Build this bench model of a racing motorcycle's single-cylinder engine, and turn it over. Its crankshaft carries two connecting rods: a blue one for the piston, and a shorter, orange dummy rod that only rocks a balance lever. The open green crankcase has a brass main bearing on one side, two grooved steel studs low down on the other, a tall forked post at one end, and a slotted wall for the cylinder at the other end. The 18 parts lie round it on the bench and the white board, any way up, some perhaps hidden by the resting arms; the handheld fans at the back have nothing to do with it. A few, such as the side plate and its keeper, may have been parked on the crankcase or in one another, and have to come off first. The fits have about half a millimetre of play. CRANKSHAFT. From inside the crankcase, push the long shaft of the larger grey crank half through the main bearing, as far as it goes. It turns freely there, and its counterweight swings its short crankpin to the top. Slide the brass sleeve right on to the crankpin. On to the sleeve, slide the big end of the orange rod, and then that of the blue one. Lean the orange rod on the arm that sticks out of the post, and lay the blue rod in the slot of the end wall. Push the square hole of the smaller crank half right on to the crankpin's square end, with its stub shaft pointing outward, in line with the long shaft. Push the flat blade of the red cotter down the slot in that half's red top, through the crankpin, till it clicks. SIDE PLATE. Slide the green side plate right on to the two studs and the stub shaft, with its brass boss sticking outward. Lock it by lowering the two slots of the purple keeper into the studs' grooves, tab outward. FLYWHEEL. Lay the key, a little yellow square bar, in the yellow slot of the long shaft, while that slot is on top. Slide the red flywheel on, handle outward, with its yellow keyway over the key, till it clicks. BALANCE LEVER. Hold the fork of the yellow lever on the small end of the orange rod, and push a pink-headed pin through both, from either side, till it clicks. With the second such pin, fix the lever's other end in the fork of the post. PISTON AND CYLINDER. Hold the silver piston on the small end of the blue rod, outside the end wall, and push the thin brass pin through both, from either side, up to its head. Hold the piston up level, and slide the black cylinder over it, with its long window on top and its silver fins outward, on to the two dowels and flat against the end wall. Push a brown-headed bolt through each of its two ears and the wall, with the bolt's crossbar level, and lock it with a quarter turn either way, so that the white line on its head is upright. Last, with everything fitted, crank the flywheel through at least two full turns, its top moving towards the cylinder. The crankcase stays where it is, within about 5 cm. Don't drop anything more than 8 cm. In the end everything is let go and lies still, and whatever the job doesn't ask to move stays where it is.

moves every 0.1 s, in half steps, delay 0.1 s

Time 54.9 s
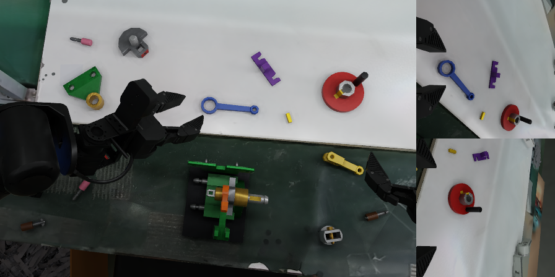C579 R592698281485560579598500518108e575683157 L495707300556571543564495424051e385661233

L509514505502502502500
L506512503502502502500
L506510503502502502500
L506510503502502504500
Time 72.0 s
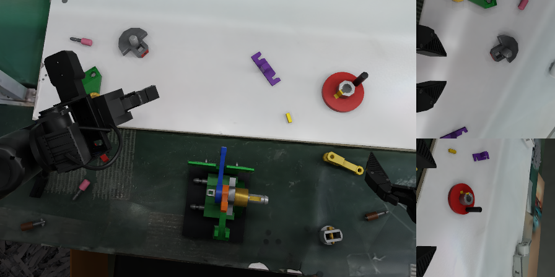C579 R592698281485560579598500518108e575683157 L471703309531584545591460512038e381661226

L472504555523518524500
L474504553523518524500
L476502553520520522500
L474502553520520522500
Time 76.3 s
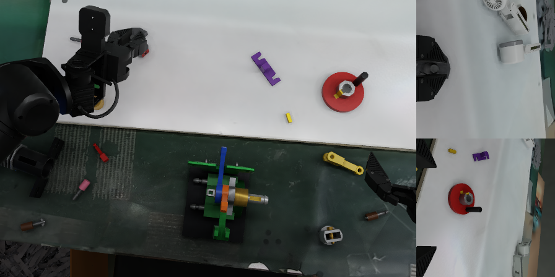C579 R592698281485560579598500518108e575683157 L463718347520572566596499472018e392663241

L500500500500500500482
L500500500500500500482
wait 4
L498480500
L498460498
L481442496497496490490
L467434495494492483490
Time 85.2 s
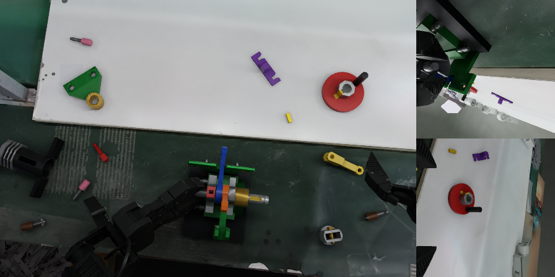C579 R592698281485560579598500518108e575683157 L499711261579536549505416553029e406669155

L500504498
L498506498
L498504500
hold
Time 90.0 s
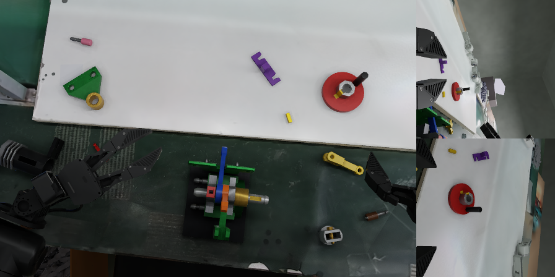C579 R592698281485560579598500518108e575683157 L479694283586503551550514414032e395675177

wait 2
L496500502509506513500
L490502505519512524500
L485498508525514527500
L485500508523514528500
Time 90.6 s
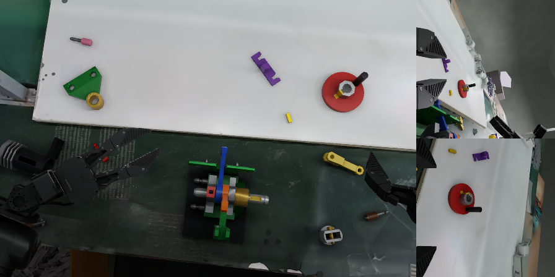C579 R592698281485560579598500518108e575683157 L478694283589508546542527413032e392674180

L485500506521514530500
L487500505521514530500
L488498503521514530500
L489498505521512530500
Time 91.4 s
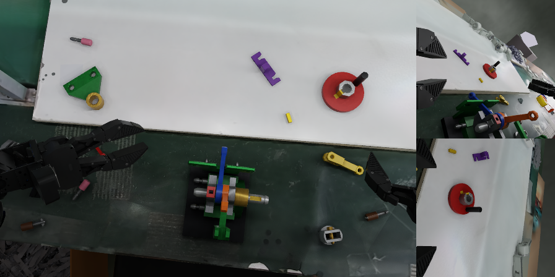C579 R592698281485560579598500518108e575683157 L472696284586536535505562422032e381665190

L488504499516510533500
L488504499516510534500e487482509
L490504497516510534500e487482509
L490500499516508534500
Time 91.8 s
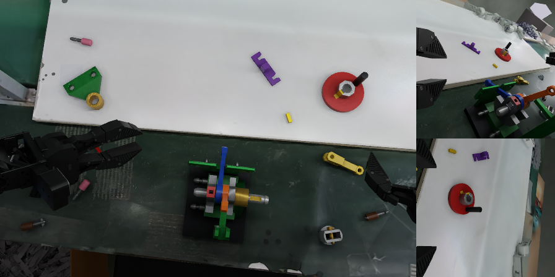C579 R592698281485560579598500518108e575683157 L469698284578553534483569430032e377661193

L489502495514508535500
L489504493514506533500
L489506493514506535500
L491508491512506535500
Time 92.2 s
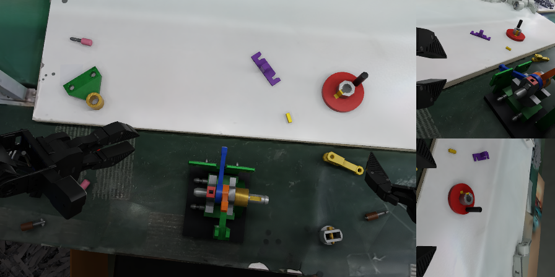C579 R592698281485560579598500518108e575683157 L466699284564568536462569438032e375656196

L493506491512504535500
L493508489510502535500
L494508485510502535500
L494510485510502537500
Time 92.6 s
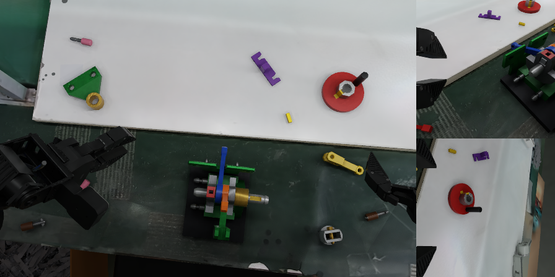C579 R592698281485560579598500518108e575683157 L463701283545579542444561444032e372651201

L496514480510502535500
L497514476510502535500
L495518474508500535500
L497516476508498535500
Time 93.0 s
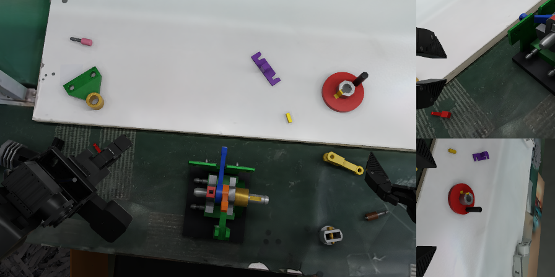C579 R592698281485560579598500518108e575683157 L459704281521585549429548448032e371647212

L505518473508496533500
L503522474508496533500
L499526474505496532500
L497526474506494534500
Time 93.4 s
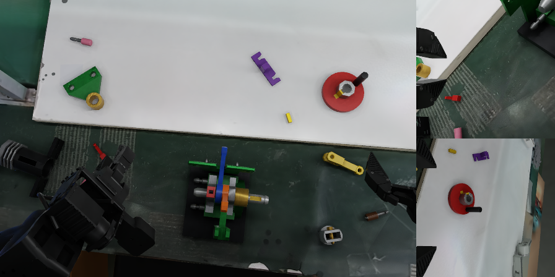C579 R592698281485560579598500518108e575683157 L457708277496583555420531448032e383667211

L493526473508492533500
L500520478500494520500
L475524475501484526500e671582335
L465532472504480534500e617534389
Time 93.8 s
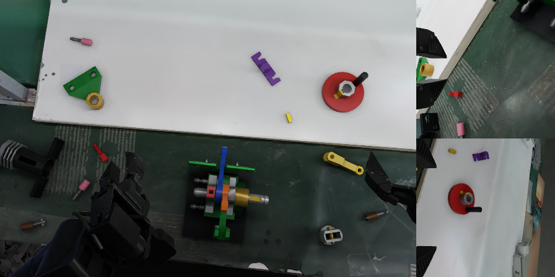C579 R592698281485560579598500518108e575683157 L458710274480577561417519448032e405687195

L488532467503486532500
L502520480502494518500
L503518490499498508500e531500470
L492514501501498508500e533500468
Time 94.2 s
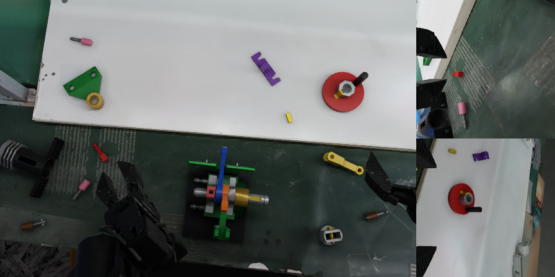C579 R592698281485560579598500518108e575683157 L454714270460569560419505441032e419690181

L492518501501496506500
L494514501500496504500
L496512500500498504500
L496512502500498504500e520498482
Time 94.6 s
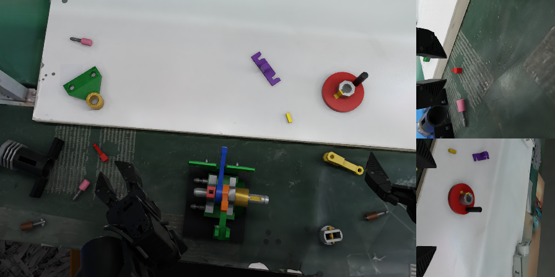C579 R592698281485560579598500518108e575683157 L452717271456567560420502439032e423690178

L496512502502498504500e522498480
L496512500500498504500
L498508500
hold
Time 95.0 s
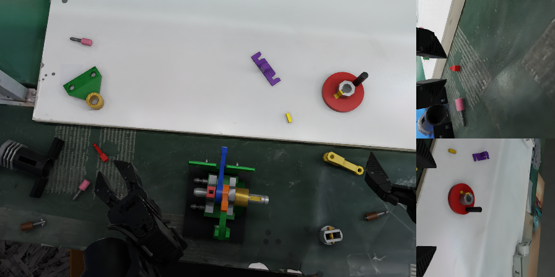C579 R592698281485560579598500518108e575683157 L451719271453565560421499439032e426690175

Le507498493
Le507498491
hold
hold
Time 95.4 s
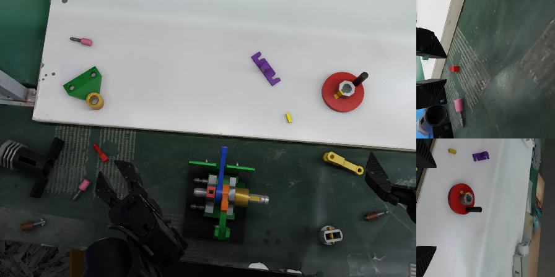C579 R592698281485560579598500518108e575683157 L451719271453565560421499439032e427690175

hold
L489516513498500498500
L480528524
L475530527496500500500
L484518516
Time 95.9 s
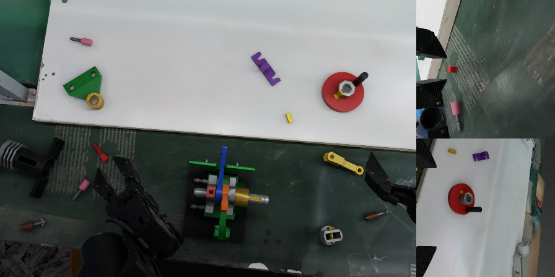C579 R592698281485560579598500518108e575683157 L449722274454566559421500439032e426690176

L488512515
L490516515
L487516513
L489514511
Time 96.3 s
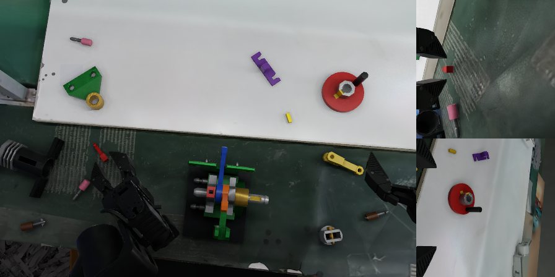C579 R592698281485560579598500518108e575683157 L447725277454567559421499439032e425691178

L493510509
L493508507
L495508507
L495508509e487500511
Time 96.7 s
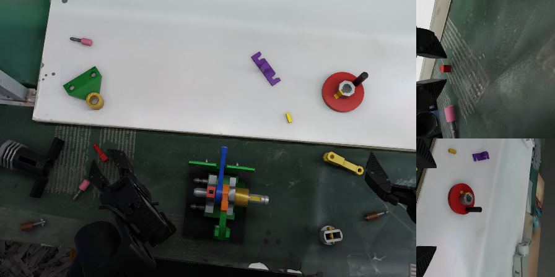C579 R592698281485560579598500518108e575683157 L445727279454567559421499439032e425691178

L495510509e485500512
L495506507
L498504502500500500467
L500502500500500500467
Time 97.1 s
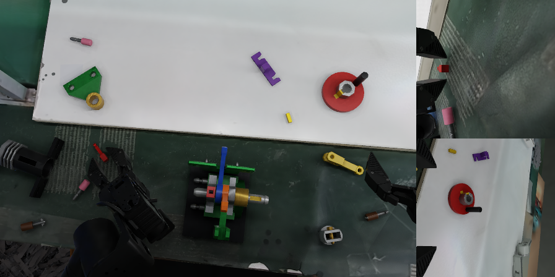C579 R592698281485560579598500518108e575683157 L444729280454567559421499439028e423691180

L500502500500500500476
L498502500500500500490
L498502500500500500489
L500502500500500500489
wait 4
R489500495500494500500 L500480500
R481500488498486498500 L500458500
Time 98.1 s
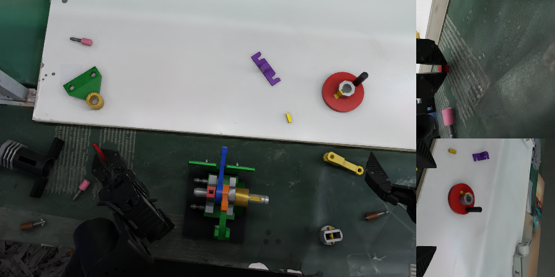C579 R591698281484560579598500519108e576683157 L444728280454567559421499439011e423691180

R472502479498480498500 L507442511499508492490
R465502476498476496500 L515440523496516484490
R456506469496470496500e544458457 L509440531496520480490
R450504465496466496500e552452458 L510442537496522478490
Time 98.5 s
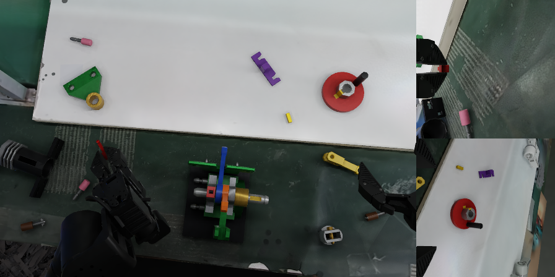C579 R584698278473560575594500534108e579679152 L448720281465573559416503446011e422692185

R455506461495466494500 L508442539496524478490
R452506461495466494500 L510444541496526478490
R450506463493466495500 L510446539494526481490e431480586
R450506463494464497500 L512450537492528483490e415466592
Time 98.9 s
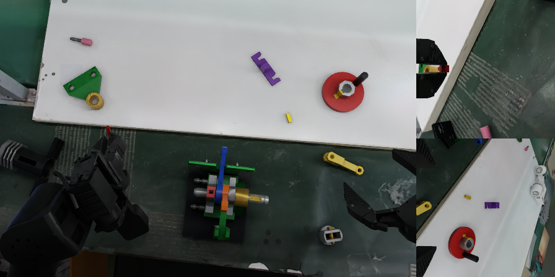C579 R574698271458563565583498556108e588671146 L453711287491581558408516463011e415692197

R448504465496464496500 L514454535492528485490
R450506465496466496500 L518456532493528487490
R446506464496464496500 L521462528491532487490e428442578
R448506463496464496500 L523466524491532489490e422428575
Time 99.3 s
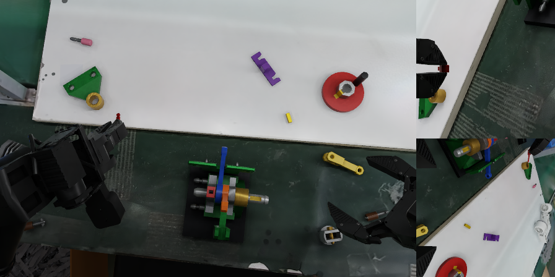C579 R563698264444566551566498575108e596665145 L458703292514585550405526483011e403685214

R448506463496464496500 L520470518489532493490
R448504465496464496500 L528472513489534491490
R448504465496464496500 L530476513487534493490e470434572
R448502465498464496500 L531480509487534495490e474430573
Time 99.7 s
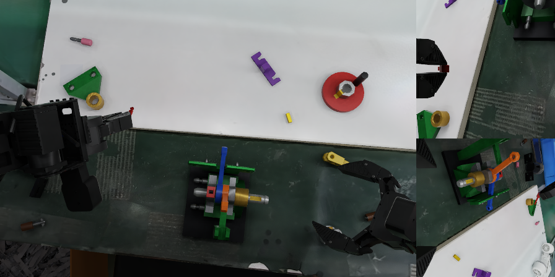C579 R552699257435568533545499589108e604661149 L464697294532587536406533503011e393673228

R448502465498464496500e548476537 L529484505486534502490
R448502465496464496500e551476547 L534484502486536502490
R468502479498478496500 L538486502486534503490e525454580
R489500493500492498500 L540488500485534506490e529448579
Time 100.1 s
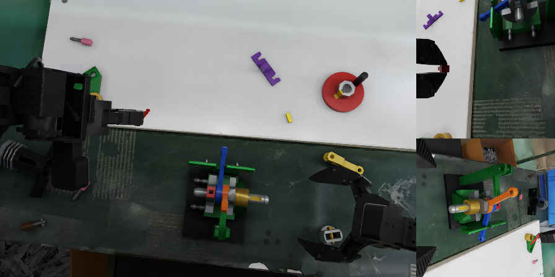C579 R543699250431571516523500597108e612657155 L471694294540590517409536522011e393663243

L538490496483534510490
L542492495483532512490
L544494493481530514490
L543496489482530516490e566444571
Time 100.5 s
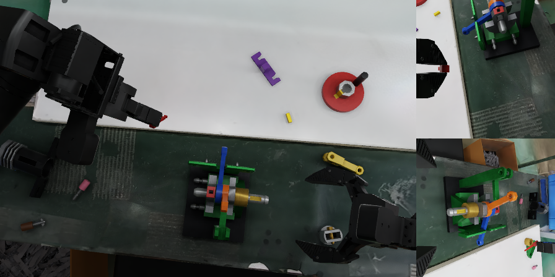C579 R542699250431571515521500598108e613656157 L479693292536593496414535538011e403655258

L545496487480526520490e568432567
L541494488480522524490
L542496483481520528490
L540498482481516530490
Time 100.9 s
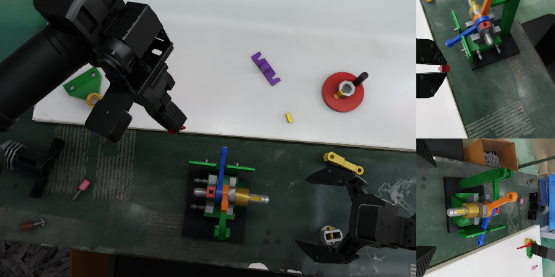C579 R542699250431571515521500598108e613656157 L489692288521594475417531547011e418644270

L538496478481510532490
L536496476480504534490e600426527
L531494470482496534490e588436517
L525494469484492536490
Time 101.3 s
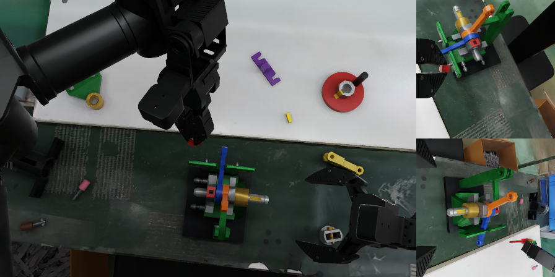C579 R542699250431571515521500598108e613656157 L498690281501591458414522547011e436631277

Re508490501 L519490456483486532490
Re508490501 L518490446483480528490
L512488444486478520490e496458502
L507490449491480513490e490452501
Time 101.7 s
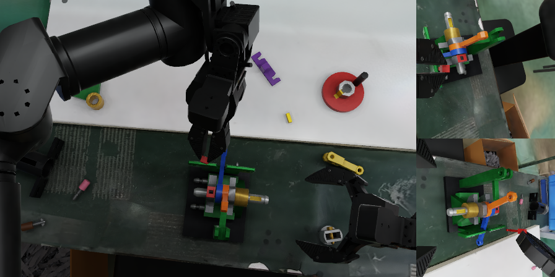C579 R542699250431571515520500598108e614655157 L503688272489583446406509533011e444625277

L498490462495484513490
L497492474495492509490
L500502480496494504490
L500510482498492502490
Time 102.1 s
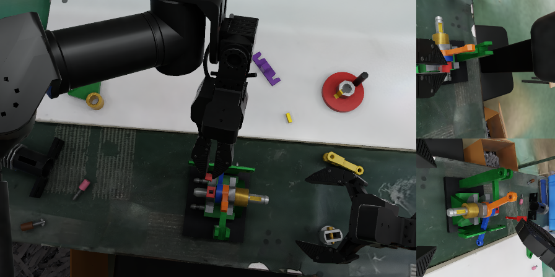C579 R542699250431571514521500598108e614655157 L504687265490580441403504522011e442619278

L498512482498494502490
L498508486498496502490e498486500
L499508488500496502490e500486500
L497506490500498502490
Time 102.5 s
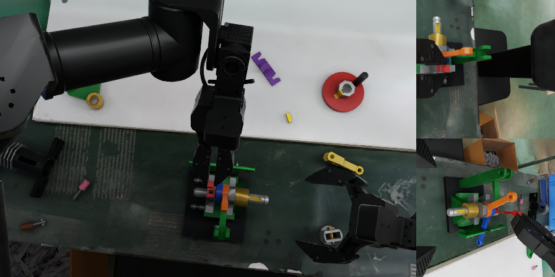C579 R542699250431571515521500598108e614655157 L504689262492579440402504517011e441618278

L499506488498498502490
Re506490501 L501506488498496502490
Re508490501 L499506490
L497502494
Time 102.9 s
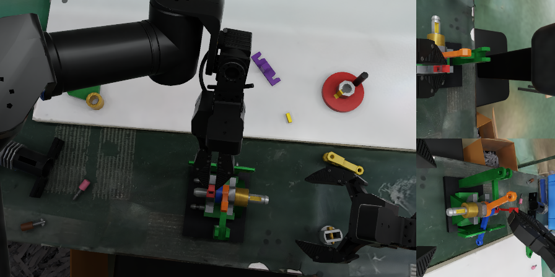C579 R542699250431571515521500598108e615654157 L505691261493579439401502514011e440617278

hold
hold
hold
hold
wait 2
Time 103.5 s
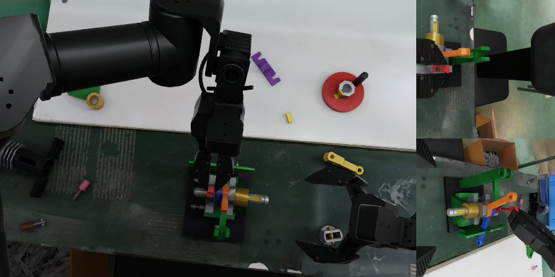C579 R542699250431571515521500598108e615654157 L504691260493579439401502514011e440617278

hold
L498502502502498500490
L496502502502498498490
L496502502
L500504500
L502506498
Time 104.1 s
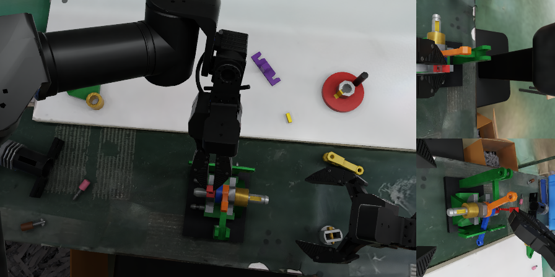C579 R542699250431571515521500598108e615654157 L504691261494579440401503513011e439617278

L502506498
L500508498
L500510500
L502512500
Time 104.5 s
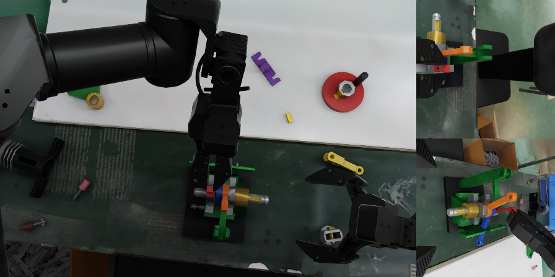C579 R542699250431571515521500598108e615654157 L504692261494579440401503513011e439617278

L502510498
L500512498
L500512498
L500514498
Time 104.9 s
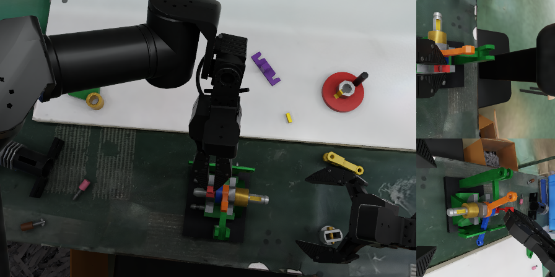C579 R542699250431571515521500598108e615654157 L504694260494579440401503513011e439619278

L500510498
L500510500e496516500
L500510500e496518500
L500512498
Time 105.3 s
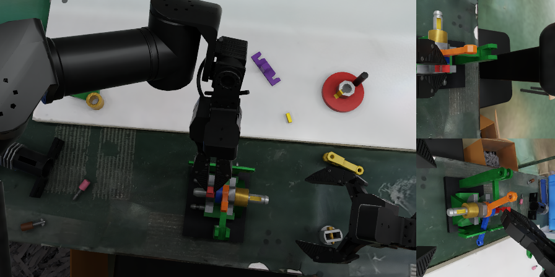C579 R542699250431571515521500598108e615654157 L504696260494579440401503514011e440621278

L500508500
L500510500
L500512500
L500512498
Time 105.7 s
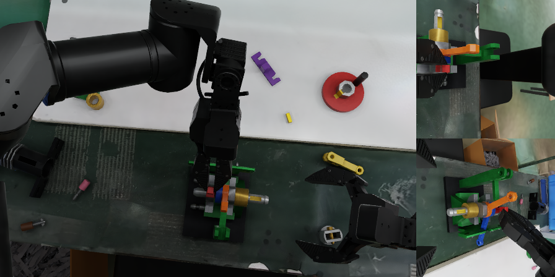C579 R542699250431571515521500598108e615654157 L504698260494579439401503513011e440622278

L500508498
L500510498
L500512498
L500514498
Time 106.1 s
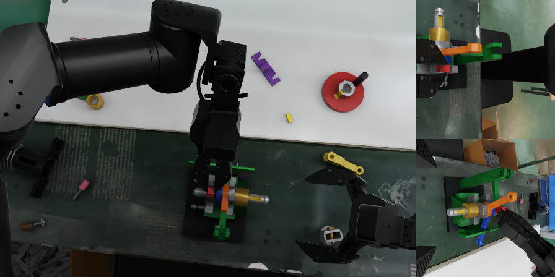C579 R542699250431571515521500598108e615654157 L504700260494579440401503513011e440623278

L500510500
L500508500
L500500500
hold
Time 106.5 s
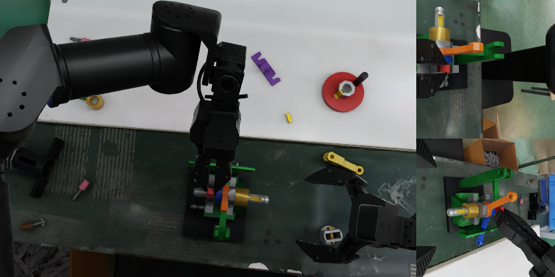C579 R542699250431571515521500598108e615654157 L504701260494579439401504514011e440624278

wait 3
L500502500500500500516
L500502500500500500516
L500500500500500500514
L500500500500500500506
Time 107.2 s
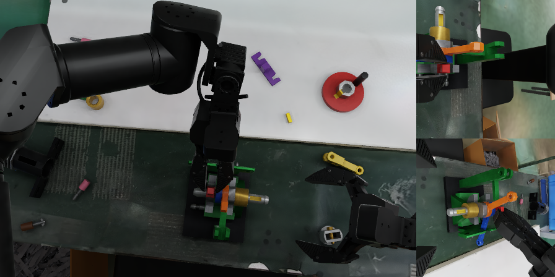C579 R542699250431571515521500598108e615654157 L504701260494579439401503514022e440624278

hold
hold
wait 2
L501492506
L501484512
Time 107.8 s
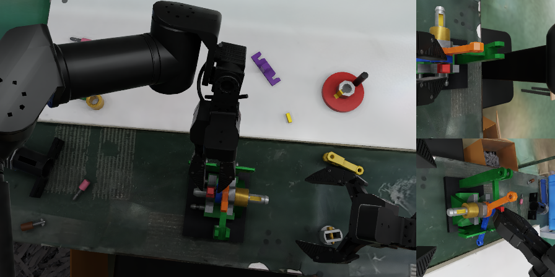C579 R542699250431571515521500598108e615654157 L504701260494579439401503513026e440624278

L502474520
L504470522
L503464528
L501462532
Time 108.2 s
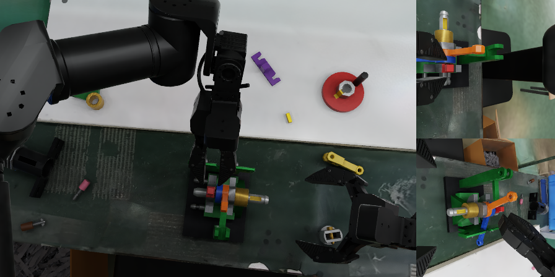C579 R542699250431571515521500598108e615654157 L504696264494579439401503514026e440622278

L478476541512494499528
L454494543522490502528
L436502543526488503522
L436506537526488503508
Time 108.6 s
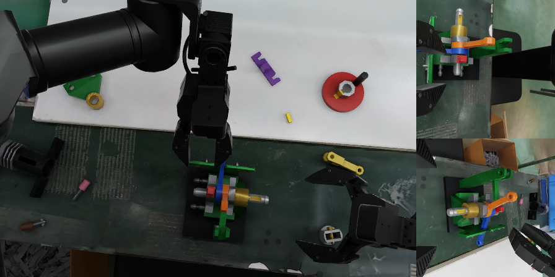C579 R542699250431571515521500598108e615654157 L499693272496585448400501509049e435617277

L443506530521490504500
L445506528521490504500
L441510533525490503500
L443506530522490502500e433490479
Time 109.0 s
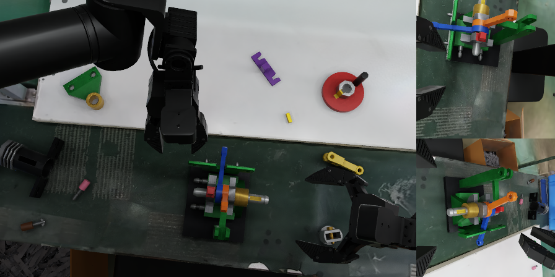C579 R542699250431571515521500598108e615654157 L487695279497593462400498501053e422611274

L445506528522490502500e433498475
L443508530522488502500
L451506527520490502500
L447508530522490502500
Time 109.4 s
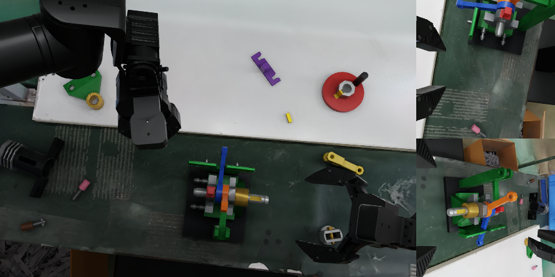C579 R542699250431571515521500598108e615654157 L475697286498598478400496493053e409608269

L443510532524490501500
L445508528520490502500
L446508526520490502500e448514467
L441508531525488503500e444520462
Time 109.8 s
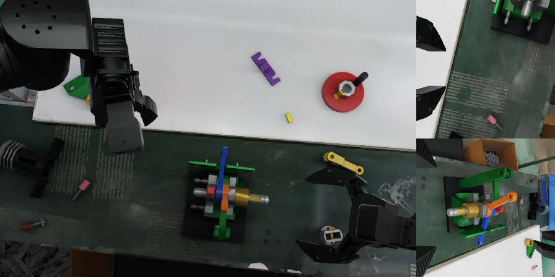C579 R542699250431571515521500598108e615654157 L464699293497600494401496485053e399608263

L448508526520488502500
L450508525520490502500
L447508530522490502500
L452508523518490502500
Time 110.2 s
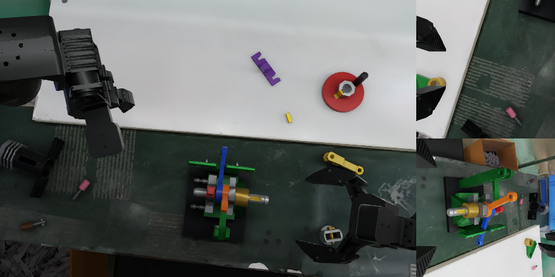C579 R542699250431571515521500598108e615654157 L452701300494599511403497476053e390610256

L471506513512494501500
L481512510508496499500
L483516512506496499500
L481518512506496501500
